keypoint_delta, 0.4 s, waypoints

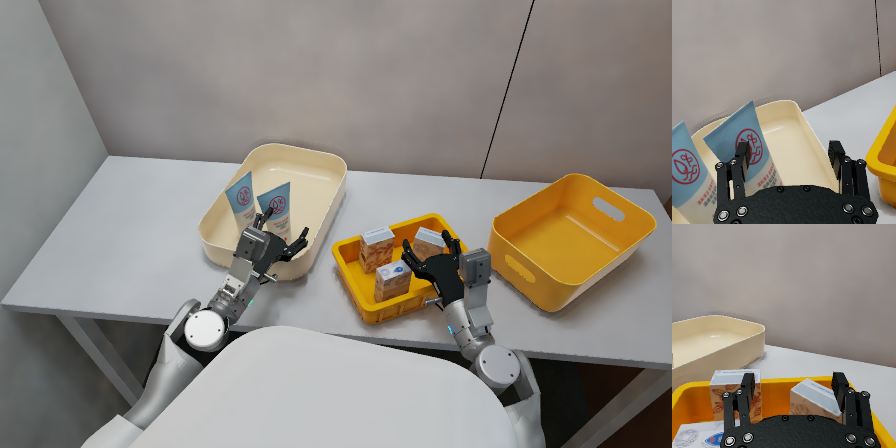R 168 631 563, -28 -12 95, 96 -3 27, 72. L -98 628 608, 44 -9 89, 87 29 -40, 72. Camera 769, 0 72 69, 100 0 0

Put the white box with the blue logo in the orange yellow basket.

R490470482492554495490554502
